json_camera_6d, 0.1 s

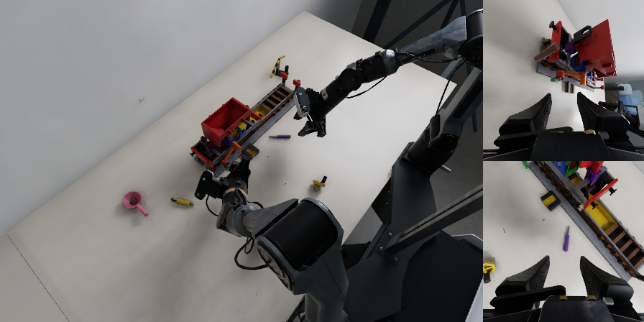R 182 -112 915, -45 46 77, -13 -88 45, 56. L -19 33 818, -2 -41 91, 36 -85 -38, 46. Camera 797, 0 -52 -85
{"right": {"position": [0.182, -0.112, 0.915], "rotation": [-0.885, -0.106, -0.453, -0.126, -0.883, 0.452], "gripper": 0.056}, "left": {"position": [-0.019, 0.033, 0.818], "rotation": [-0.933, -0.320, -0.163, 0.359, -0.853, -0.379], "gripper": 0.046}}

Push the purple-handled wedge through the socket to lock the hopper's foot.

{"right": {"position": [0.184, -0.115, 0.923], "rotation": [-0.873, -0.187, -0.451, -0.063, -0.873, 0.484], "gripper": 0.056}, "left": {"position": [-0.019, 0.033, 0.818], "rotation": [-0.933, -0.320, -0.163, 0.359, -0.853, -0.379], "gripper": 0.047}}
